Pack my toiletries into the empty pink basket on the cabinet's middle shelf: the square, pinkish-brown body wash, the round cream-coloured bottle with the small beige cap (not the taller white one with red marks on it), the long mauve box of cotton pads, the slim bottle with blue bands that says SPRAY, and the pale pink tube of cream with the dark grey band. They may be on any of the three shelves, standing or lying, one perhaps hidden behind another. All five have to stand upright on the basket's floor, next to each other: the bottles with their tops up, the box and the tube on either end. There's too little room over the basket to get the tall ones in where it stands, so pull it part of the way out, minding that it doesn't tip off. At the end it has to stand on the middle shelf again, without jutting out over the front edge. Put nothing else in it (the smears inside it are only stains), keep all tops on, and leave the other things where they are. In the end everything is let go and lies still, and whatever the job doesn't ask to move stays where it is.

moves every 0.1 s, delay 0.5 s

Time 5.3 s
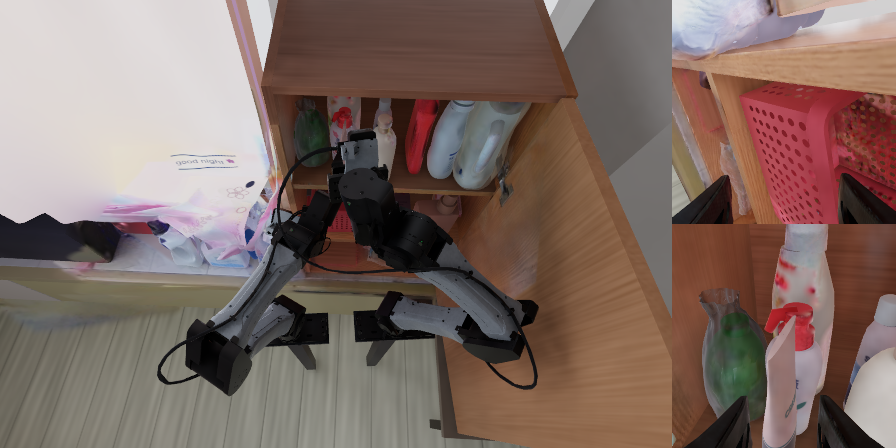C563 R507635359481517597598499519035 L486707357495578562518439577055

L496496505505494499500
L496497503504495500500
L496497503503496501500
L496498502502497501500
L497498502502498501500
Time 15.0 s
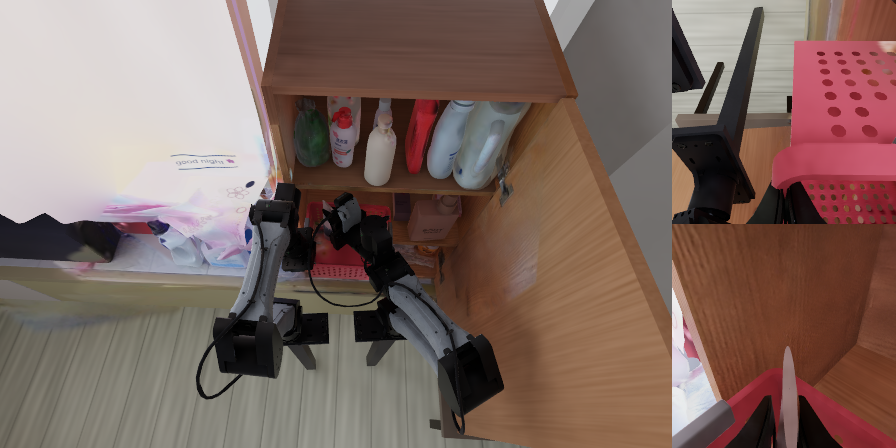C563 R493701364434520572574502567012 L486712330530595498504501600004

R496511502499497501500 L500500503
R497511502 L500500503
R498513501 L499501503
R500512500 L499501503
R501510500 L499501502
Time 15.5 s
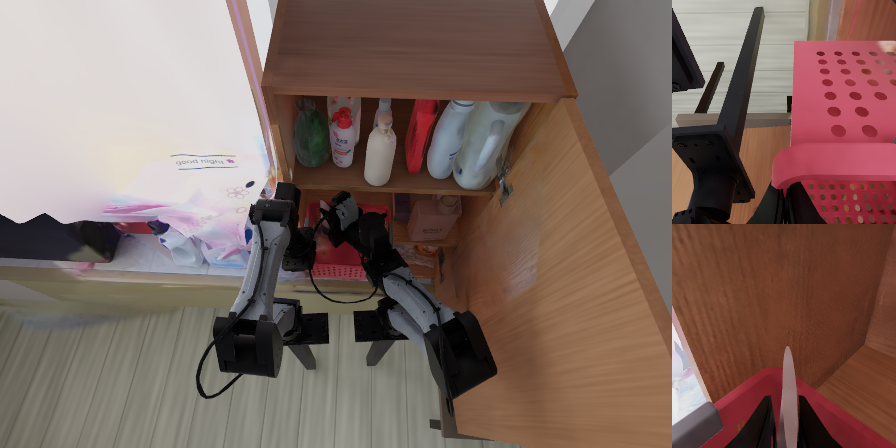C563 R491704366432520570572503569012 L486712330530595498504501600004

R501507499 L500501502
R501507499 L500501502
R502507499 L499501502
R502507499
R501507499
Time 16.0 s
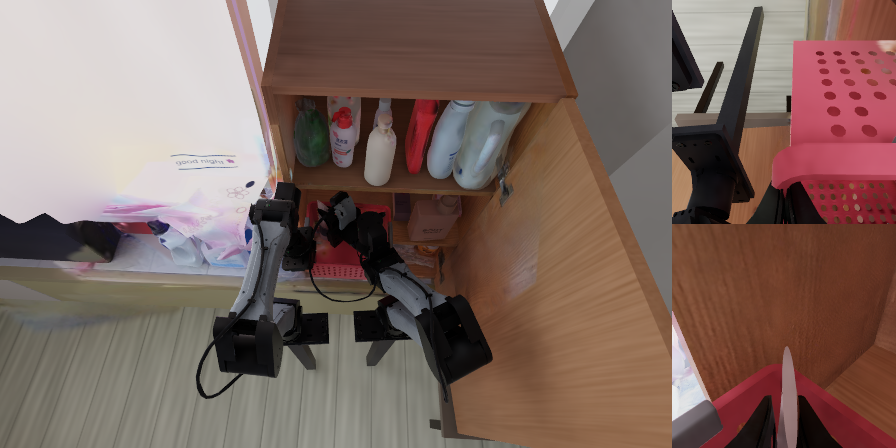C563 R490706367430519568570504571012 L486712331530595498504501600004

R501506500
R501504500
R501504500
R501504500
R501504500
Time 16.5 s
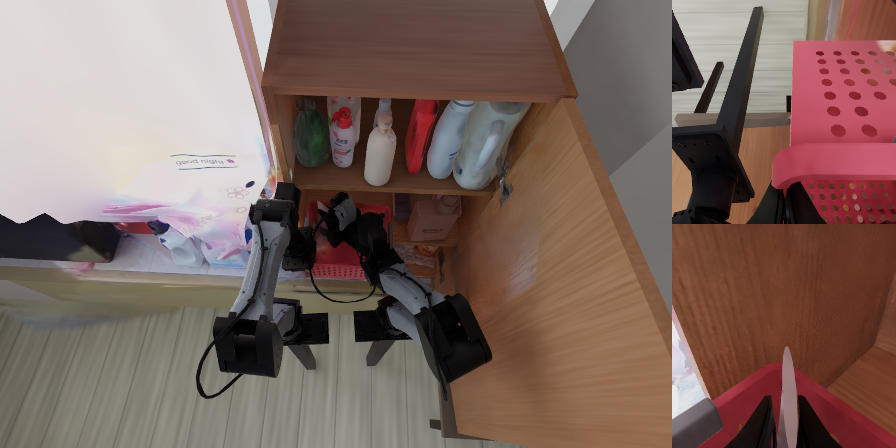C563 R490707367429518568570504571012 L486712331530595498504501600004

R501504499
R500504499
R500504499
R500504499
R501504499
R500504499
R500504499498501499519
R500503500498501499519
R501503500498501499512
R501502500
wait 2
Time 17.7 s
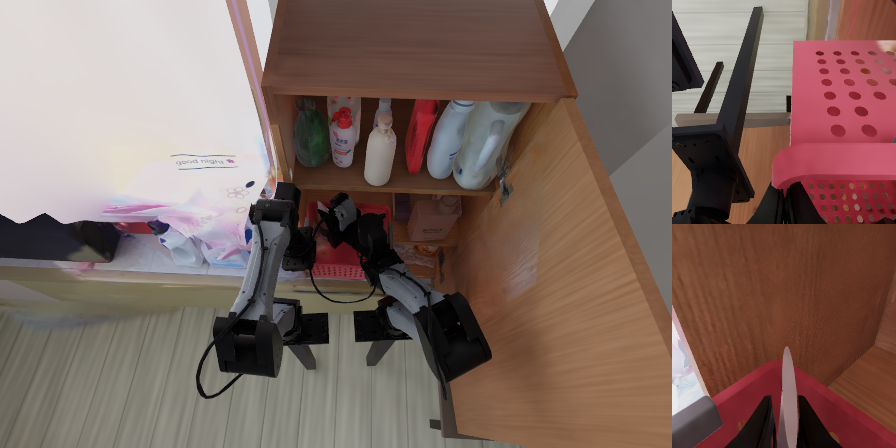C563 R490707367429518569570504571018 L486712331530595498504501600004

R505490497504499502500
R509481494508497503500
R514472489512496505500
R516471486512494506500
R521475486511494505532
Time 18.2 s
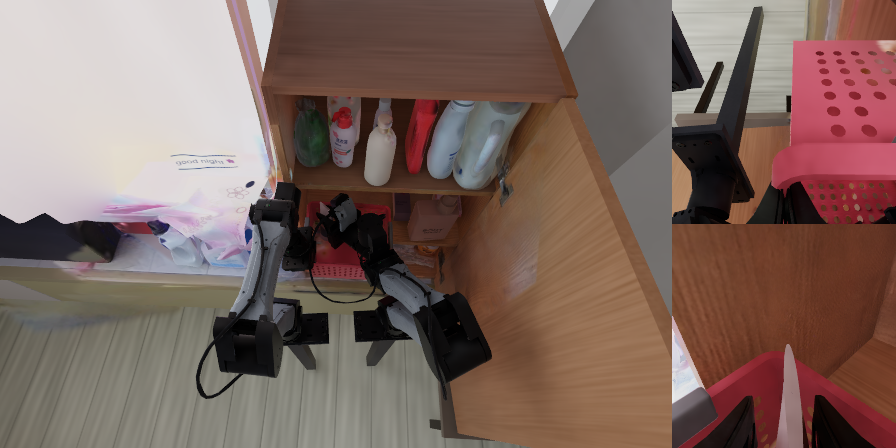C563 R491709367431521569571504570030 L486712331530595498504501600004

R526478488510496504532
R530485491508499503517
R531491493505501502500
R531496495503502501500
R532499495502504501500
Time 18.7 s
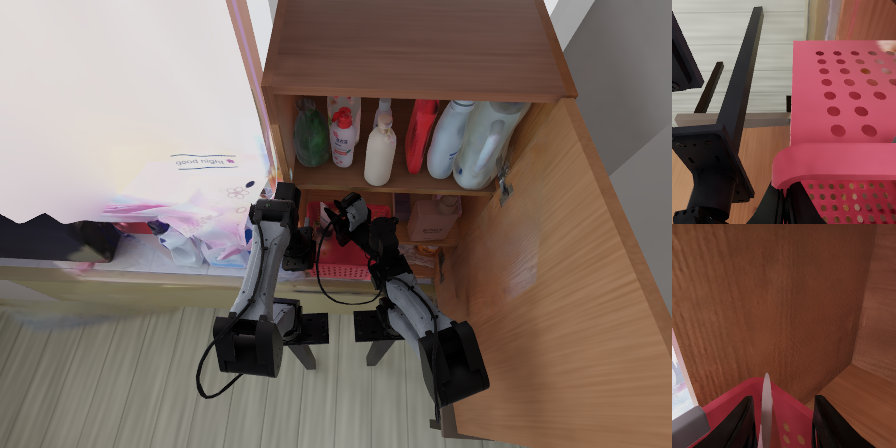C563 R499697366432505573573500568045 L486712331530595498504501600004

R533501495501506501500
R534501495500507501500
R520501496
R520503495499503501500
R525504495499505500500
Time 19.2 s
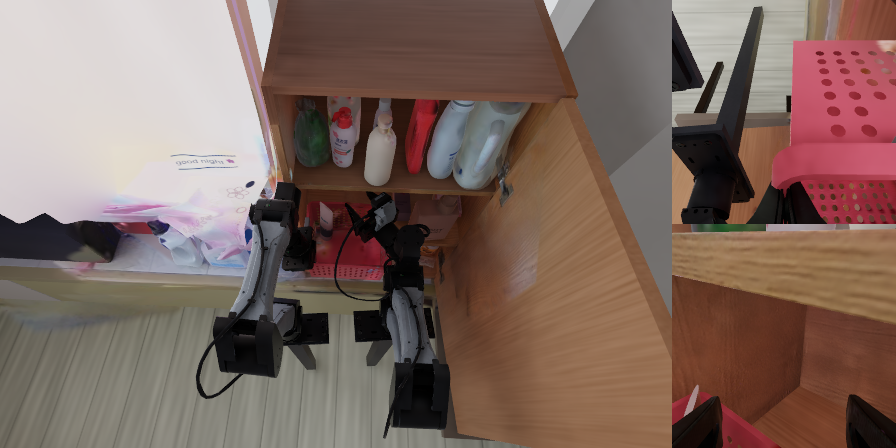C563 R517691367443495582582494556062 L486712331530595498504501600004

R534505496499510500500
R536505494499511500500
R534506493498510500500
R533506492498509500500
R533508492497509500500
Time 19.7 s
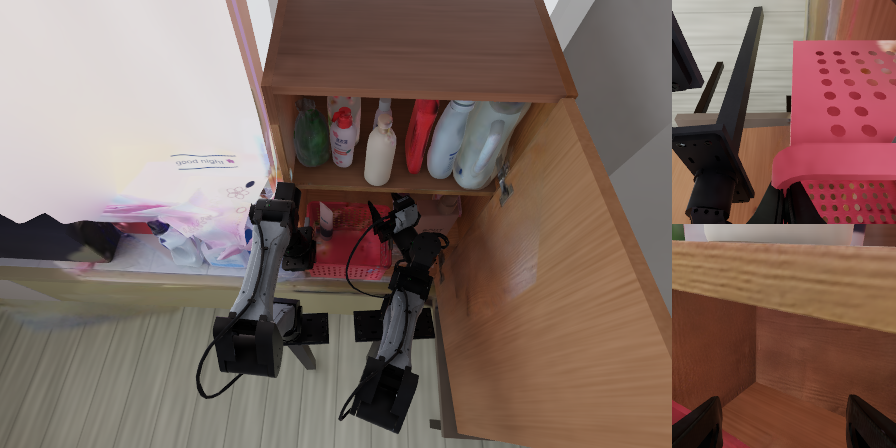C563 R531691367457494590590493542062 L486712331530595498504501600004

R533510491496509501500
R530509492497508500500
R527507492498507500500
R523505493498506499500
R520503494499505498500
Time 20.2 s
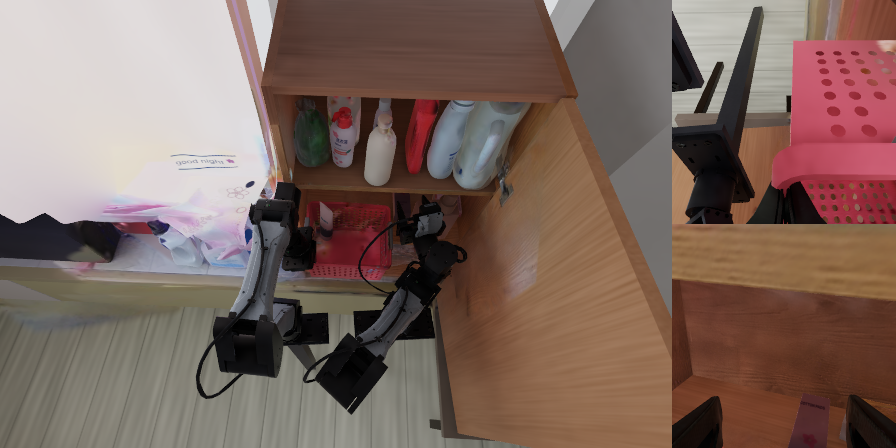C563 R550693365480496598598494520062 L486712331530595498504501600004

R511499496500502497500
R509498497500500497500
R509497497500500497500
R510496497500500497500
R508495498500500496500
